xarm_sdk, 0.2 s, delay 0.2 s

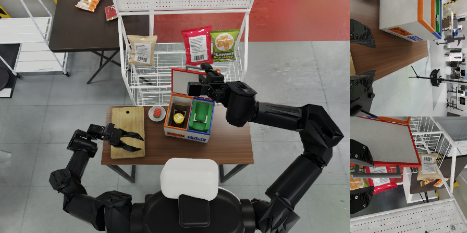R 602 -80 421, 79 26 -55, 60 -14 79, 41. L 362 222 109, -20 -89 -41, -98 22 0, 47. Camera 9 43 1347, 38 0 -93, -3 -100 -1
right.set_servo_cartesian([601.5, -79.9, 421.1, 125.0, -15.1, 97.5])
right.set_gripper_position(369)
left.set_servo_cartesian([361.8, 222.3, 109.3, 179.4, -65.7, -102.0])
left.set_gripper_position(423)

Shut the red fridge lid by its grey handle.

right.set_servo_cartesian([616.9, -74.1, 405.8, 125.4, -15.1, 97.3])
right.set_gripper_position(359)
left.set_servo_cartesian([361.7, 222.2, 109.3, 179.2, -65.7, -101.9])
left.set_gripper_position(433)
